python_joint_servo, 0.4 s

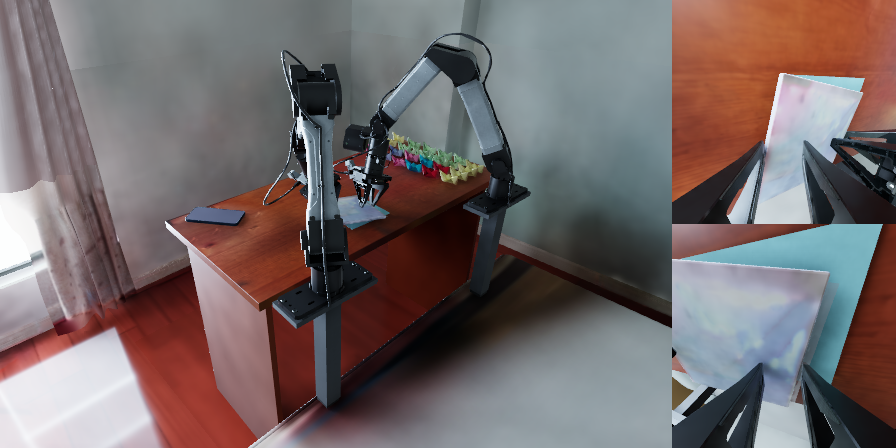R joints 32 118 66 -32 -18 38, 280 -72 35, -9 31 -95, -10 -95 -30, 40. L joints -32 118 69 -27 18 -37, 314 48 53, 2 -38 -92, 4 -92 38, 41. Camera -544 744 657, 66 -55 -52, -64 -76 0
right.servo_j([0.559, 2.067, 1.146, -0.557, -0.317, 0.664])
right.gripper.move(0.040)
left.servo_j([-0.567, 2.059, 1.198, -0.468, 0.315, -0.647])
left.gripper.move(0.041)

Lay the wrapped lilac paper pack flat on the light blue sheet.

right.servo_j([0.492, 1.987, 1.108, -0.514, -0.443, 0.541])
left.servo_j([-0.647, 2.112, 1.295, -0.398, 0.326, -0.740])
left.gripper.move(0.040)
